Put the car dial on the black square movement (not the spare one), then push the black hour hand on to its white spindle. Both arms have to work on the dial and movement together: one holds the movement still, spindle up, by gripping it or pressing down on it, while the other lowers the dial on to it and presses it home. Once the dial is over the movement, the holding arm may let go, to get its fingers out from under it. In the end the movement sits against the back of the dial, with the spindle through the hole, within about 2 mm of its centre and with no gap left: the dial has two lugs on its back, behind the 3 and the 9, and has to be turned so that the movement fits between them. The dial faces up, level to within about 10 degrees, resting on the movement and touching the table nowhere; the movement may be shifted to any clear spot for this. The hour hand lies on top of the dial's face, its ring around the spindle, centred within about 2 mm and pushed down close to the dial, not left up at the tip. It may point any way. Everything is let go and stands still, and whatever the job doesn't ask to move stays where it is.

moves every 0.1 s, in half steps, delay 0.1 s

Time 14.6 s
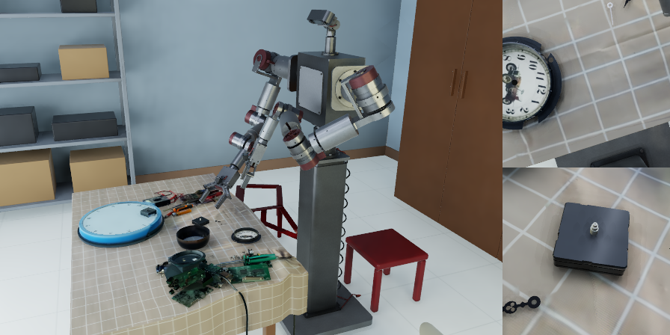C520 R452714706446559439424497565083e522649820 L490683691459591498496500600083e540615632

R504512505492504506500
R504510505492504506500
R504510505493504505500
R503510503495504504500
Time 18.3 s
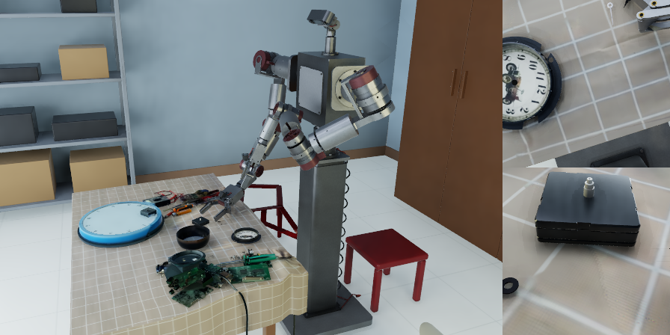C520 R451727706433539436431499572083e534645799 L490683691459591498496500600083e540615632

R495502498e487504505
R497502497e490504506
R495502498
R495502498
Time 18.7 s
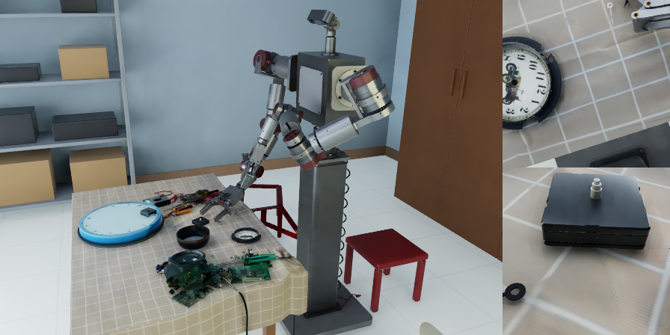C520 R451727704433539436431500572083e532645798 L490683691459591498496500600083e540615632

hold
R496500500
R495502498
R497502497
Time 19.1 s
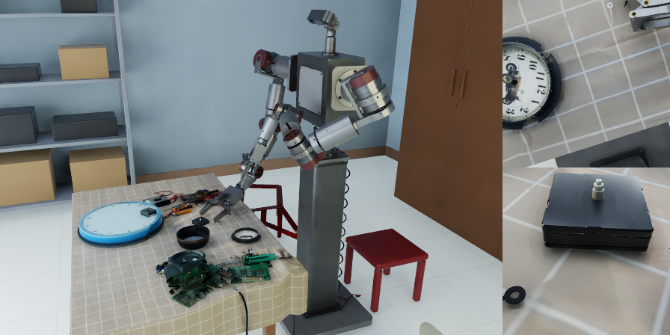C520 R450728704434539436430500572083e531645798 L490683691459591498496500600083e540615632

R497500497
R495502498
R495502498
R497500499500500500464
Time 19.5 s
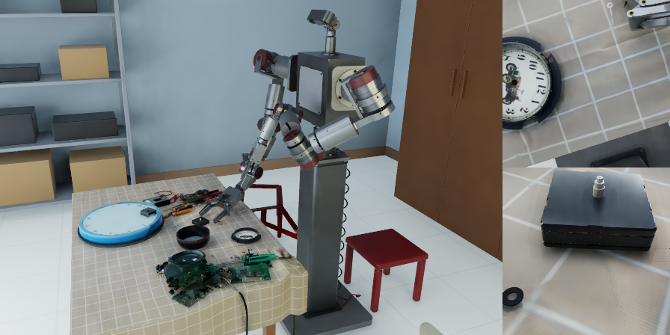C520 R450728703434538436430500572083e529644797 L490683691459591498496500600083e540615632

R498498501500500500464
R500498500500500500475
R500500500500500500492
R500500500500500500492
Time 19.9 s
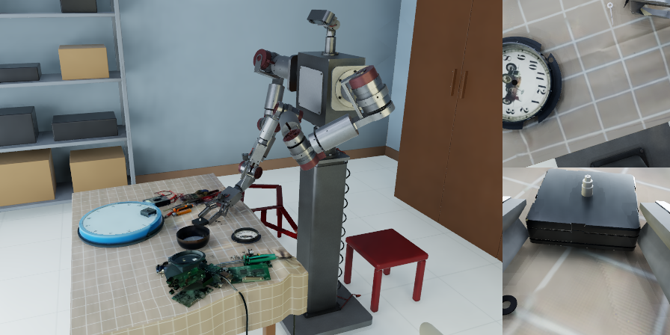C520 R449728703433538436431500572055e529644797 L490683691459591498496500600083e540615632

R498500501500502500492
hold
hold
hold
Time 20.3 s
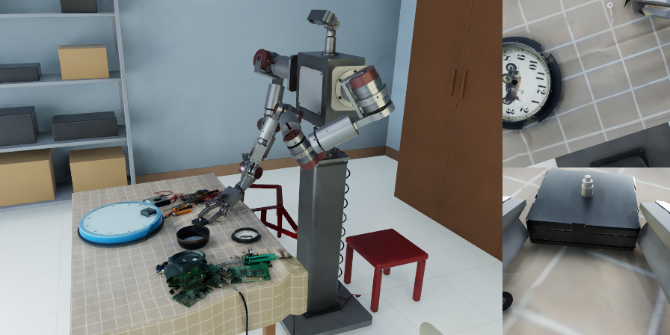C520 R449728704433538436431499572055e529644797 L490683691459591498496500600083e540615632

hold
R500496500
R500492500
R518464501500494500490
R535440505500488500490
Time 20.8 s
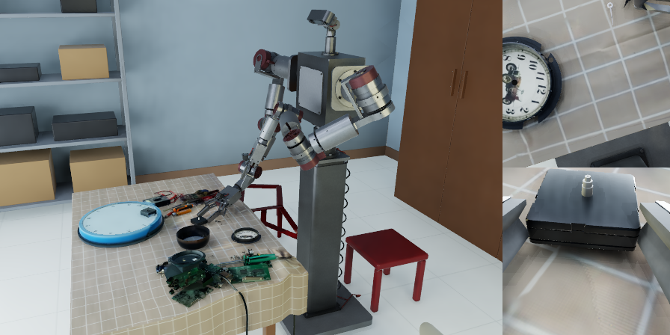C520 R448724704434538436431502572055e532645800 L490683691459591498496500600083e540615632

R539462506503486503490
R535498512505490502490
R527504508503492501490
R528502506500490500490
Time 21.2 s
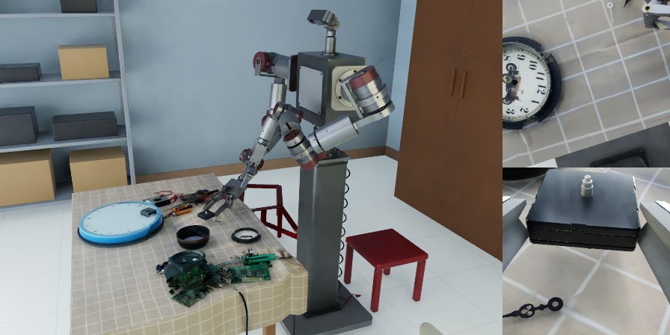C520 R457719704439539430425500566055e539647811 L490683691459591498496500600083e540615632

R526502506501490502490
R528504506503490501490
R524502505500492500490
R522502506501492502490
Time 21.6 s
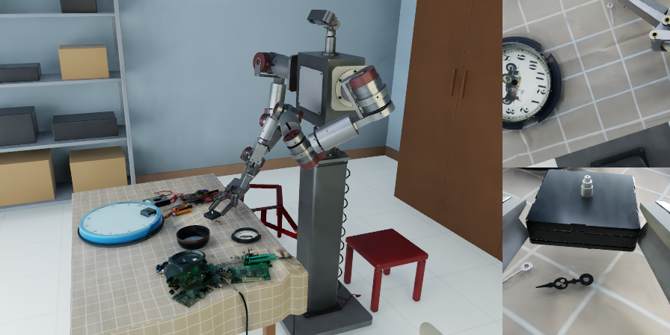C520 R463719705444539427421500561055e538648816 L490683691459591498496500600083e540615632

R526502505500492500490
R528500504500492500490
R526500506503492501490
R526502506501490502490
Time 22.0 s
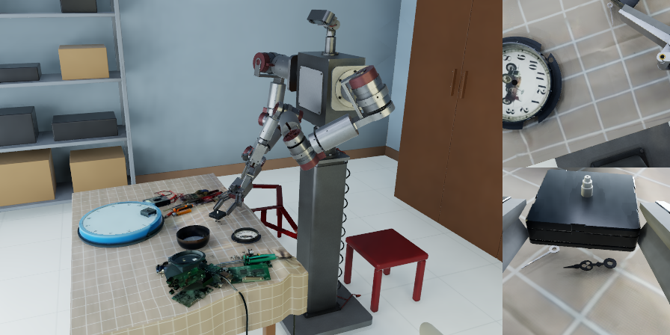C520 R469719705449539423417500555055e537649822 L490683691459591498496500600083e540615632

R526502505500490500490
R523502503500492500490
R523500503501492502490
R524500505500492500490
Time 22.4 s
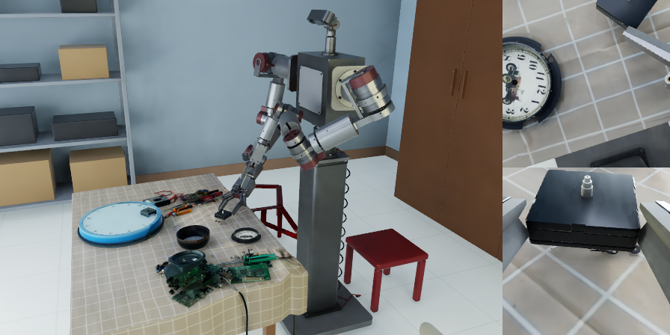C520 R475719706454538420413500550055e536649827 L490683691459591498496500600083e540615632

R526500506500492500490
R526502506501492502490
R528502504500490500490
R526500505500490500490e478500524
